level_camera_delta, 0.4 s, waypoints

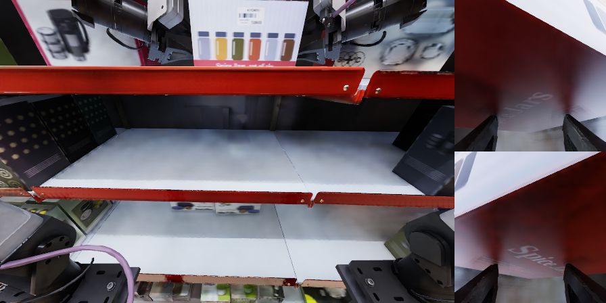R 163 -33 440, -83 30 48, -1 -86 52, 49. L -87 -31 435, 83 29 47, 1 85 -52, 49. Camera 691, 0 53 85, 100 -1 0

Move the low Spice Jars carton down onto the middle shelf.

R482492485508487505501 L514492486511510496500
